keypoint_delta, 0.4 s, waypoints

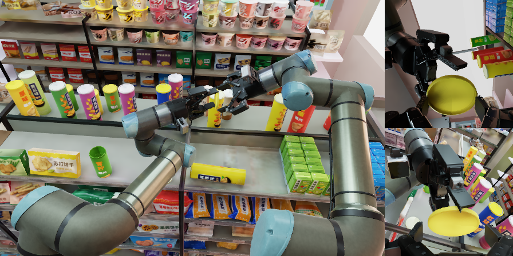R 108 569 744, -77 60 20, -3 -36 93, 87. L 91 563 747, 91 -8 42, 0 98 20, 69. Camera 939, 2 69 72, 100 -3 0

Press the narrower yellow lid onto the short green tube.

R500500500499487535501513465 L500500500500482497500519504
